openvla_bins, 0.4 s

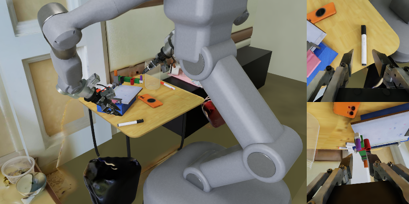R -49 -172 1421, -63 47 62, -45 43 -78, 29. L -165 50 1216, 61 45 66, 29 64 -71, 37. Camera 713, 0 -88 -48

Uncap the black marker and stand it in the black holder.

128 128 128 128 128 128 88 125 137 136 105 128 126 97
